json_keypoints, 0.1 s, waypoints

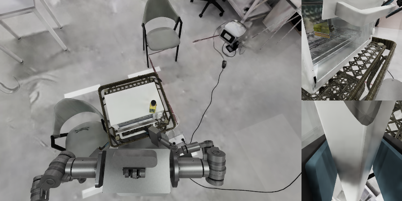R 239 -28 235, 50 69 -53, -58 -19 -79, 27. L 108 231 224, 76 -64 -6, -65 -76 -2, 82. Camera 59 -47 1412, 34 -1 -94, 0 -100 2
{"right": {"points": [179.0, -110.7, 298.4, 252.4, -23.8, 253.7, 225.5, -32.6, 216.7]}, "left": {"points": [16.4, 308.2, 231.5, 74.9, 192.0, 223.5, 140.9, 269.8, 225.1]}}

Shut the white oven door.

{"right": {"points": [195.7, -104.6, 310.8, 268.3, -18.1, 264.2, 241.4, -27.1, 228.1]}, "left": {"points": [16.6, 308.2, 233.0, 75.1, 192.0, 223.5, 141.0, 269.8, 225.0]}}
